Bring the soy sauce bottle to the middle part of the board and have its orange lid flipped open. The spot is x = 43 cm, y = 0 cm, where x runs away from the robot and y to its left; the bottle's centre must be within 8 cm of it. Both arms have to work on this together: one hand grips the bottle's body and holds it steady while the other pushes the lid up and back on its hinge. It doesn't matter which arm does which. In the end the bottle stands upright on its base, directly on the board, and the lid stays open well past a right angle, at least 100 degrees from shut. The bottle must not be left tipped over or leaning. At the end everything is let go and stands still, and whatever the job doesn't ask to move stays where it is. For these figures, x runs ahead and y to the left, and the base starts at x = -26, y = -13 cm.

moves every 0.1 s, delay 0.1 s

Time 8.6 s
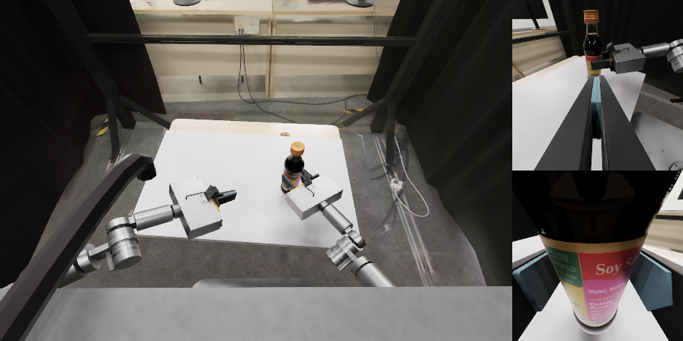C554 R527667368450519584586501551061e572628248 L481647335581533548551499414000e375624258 E500554

B518505514
B519505514
B519505514
B519506515
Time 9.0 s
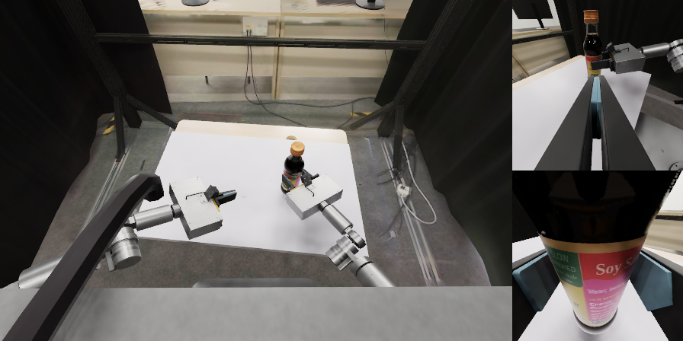C554 R531668373449519584585501552061e578629255 L486649340581533549552499415000e381625262 E500554

B518506514
B518506514
B518505514
B518505514
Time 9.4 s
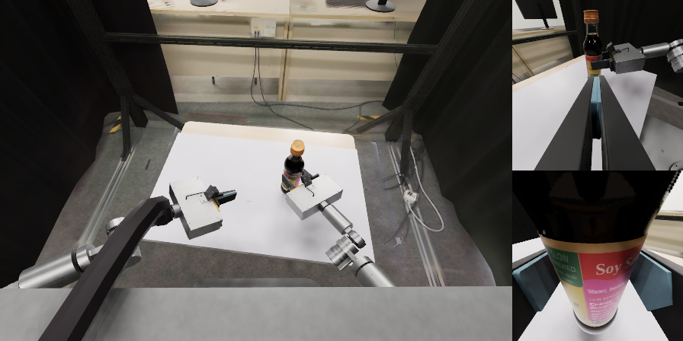C554 R528669371450519585586501550061e572631252 L482650339582533547550499414000e375626263 E500554

B518505514
B518505514
B519505515
B519505514
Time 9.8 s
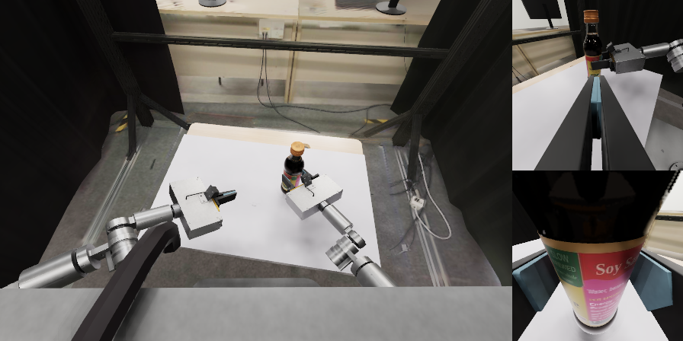C554 R530666371450519584586501551061e575628251 L484647338581533548551499414000e378623261 E500554

B519505514
B514504510
B509503506
hold
